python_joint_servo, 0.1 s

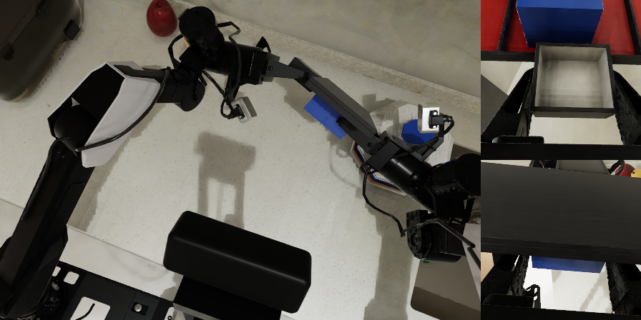R joints 15 110 -45 -82 55 53, 411 -96 265, 35 93 5, 54 -16 -83, 58. L joints -22 133 -97 -61 -69 118, 470 -11 275, -1 -99 17, 53 -15 -83, 58. Camera 156 0 781, 27 8 -96, 32 -95 1
right.servo_j([0.260, 1.920, -0.789, -1.437, 0.966, 0.919])
right.gripper.move(0.058)
left.servo_j([-0.390, 2.324, -1.692, -1.064, -1.200, 2.057])
left.gripper.move(0.058)

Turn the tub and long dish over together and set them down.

right.servo_j([0.288, 1.906, -0.771, -1.414, 0.931, 1.039])
right.gripper.move(0.044)
left.servo_j([-0.377, 2.277, -1.623, -0.986, -1.202, 2.001])
left.gripper.move(0.044)
